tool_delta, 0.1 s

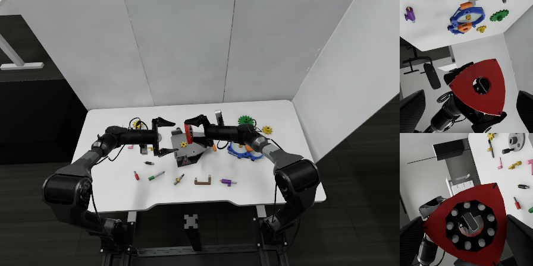R -51 710 488, -92 28 28, 20 94 -27, 86. L -122 713 459, 91 36 21, -12 -26 96, 99. Camera 970, -2 83 56, 100 2 0

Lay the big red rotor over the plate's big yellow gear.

R496498500500498500459 L496502501500498499500
